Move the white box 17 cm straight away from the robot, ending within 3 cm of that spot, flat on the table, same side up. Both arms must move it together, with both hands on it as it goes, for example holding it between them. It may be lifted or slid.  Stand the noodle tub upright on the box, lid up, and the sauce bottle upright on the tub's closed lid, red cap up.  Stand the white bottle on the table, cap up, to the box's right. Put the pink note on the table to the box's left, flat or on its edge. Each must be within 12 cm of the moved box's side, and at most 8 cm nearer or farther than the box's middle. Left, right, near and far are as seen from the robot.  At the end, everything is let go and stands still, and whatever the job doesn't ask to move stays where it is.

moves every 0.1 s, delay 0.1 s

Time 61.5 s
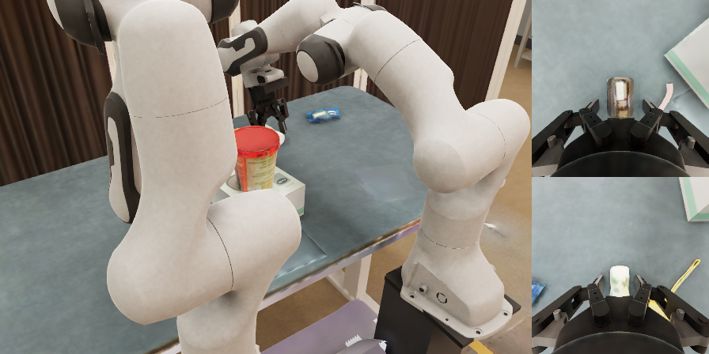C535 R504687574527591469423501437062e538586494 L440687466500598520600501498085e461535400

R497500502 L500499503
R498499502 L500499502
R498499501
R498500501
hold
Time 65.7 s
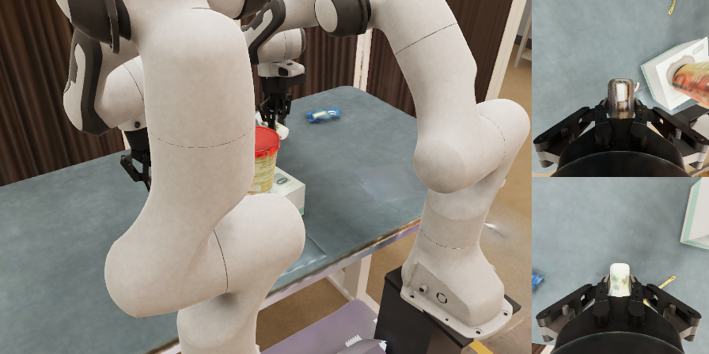C535 R505677567505598480437487423036e545559483 L442654468522598498596479521047e471527380

R509493468504493517490 L493447493489491496490
R511492466505492518490 L494445494488490495490
R512492464505491519490 L496444494487489494490
R512492466505492518490 L497450495488490495490
R513492463505491519490 L502452498486489493490
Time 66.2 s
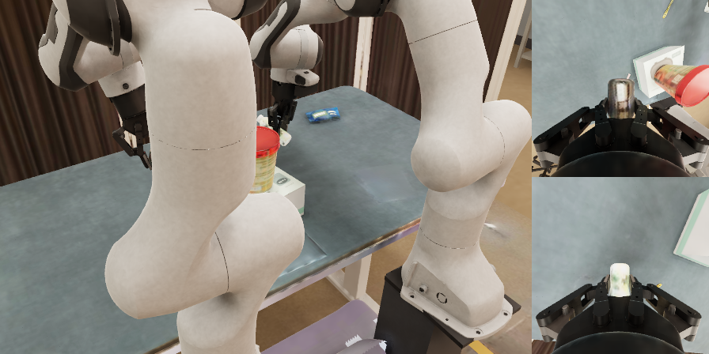C535 R507677559487598483449479416036e552549479 L443636468533593486590473535047e471527379

R514492461506490520490 L507454502484487491490
R515492458508489522490 L515459507482486488490
R518491456508489522490 L520465513482484487490
R520491455509489522490 L525474518482484486490
R521491456509489521490 L528480519482484485490
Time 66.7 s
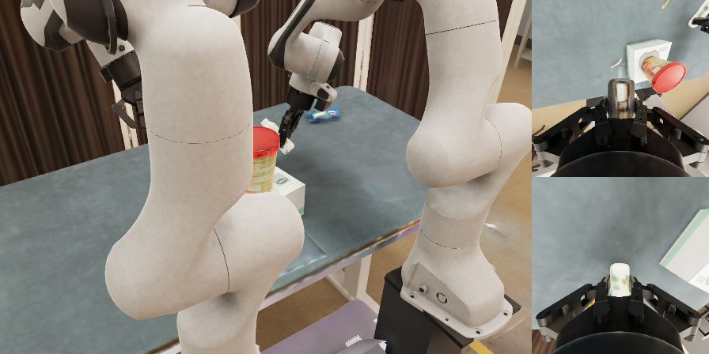C535 R508677548463592485468472409036e561542475 L448620467548584474579471554047e469528383

R521491457509489520490 L533485520481484485490
R521492457509489520490 L536488521481484485490
R520493456509489520490 L540491522481485485490
R519492455508489521490 L543492523481485486490
R519492455508489521490 L544493522481485486490
